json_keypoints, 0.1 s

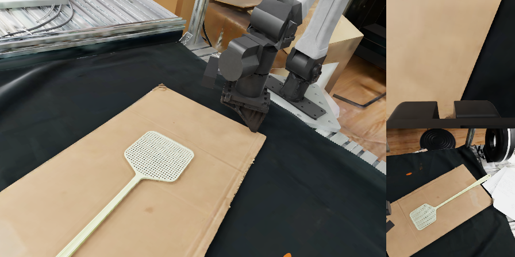R 221 39 22, -3 3 -100, -82 -58 1, 0. Camera 797 283 445, -64 -46 -62, -70 67 23
{"arm": {"points": [224.6, 35.2, 141.7, 229.7, 44.3, 21.7, 213.3, 32.8, 21.8]}}

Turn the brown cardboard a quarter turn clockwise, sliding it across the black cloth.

{"arm": {"points": [226.4, 32.3, 143.8, 235.2, 39.0, 23.8, 218.8, 27.5, 23.7]}}
